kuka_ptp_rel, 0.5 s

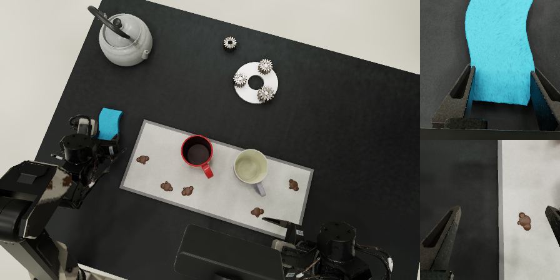R joints 37 69 -46 13 22 -54, 219 -112 138, -1 74 -67, 100 0 -1, 89. L joints 8 94 -18 -61 -2 -7, 369 389 17, 73 13 -67, 18 -98 0, 52. Camera 285 39 810, 19 6 -98, 29 -96 0

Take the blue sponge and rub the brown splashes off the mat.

R: GRIP(90.2)
L: PTP_REL {A1 0.34, A2 -3.89, A3 -1.55, A4 5.59, A5 -0.41, A6 0.16}
L: GRIP(10.9)
